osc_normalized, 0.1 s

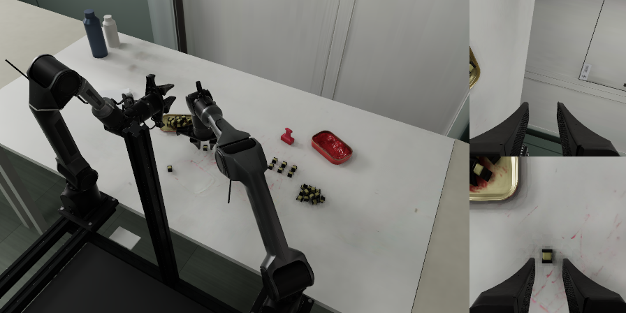R 344 130 33, 21 11 -97, 43 -90 -1, 32. L 367 266 171, 99 -1 -17, 17 18 97, 33. Camera -400 -388 925, 60 33 -72, 49 -87 0

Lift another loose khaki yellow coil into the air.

[-0.001, -0.001, -0.014, -0.003, -0.005, 0.000, 0.35, 0.000, 0.000, 0.000, 0.000, 0.000, 0.000, 0.32]
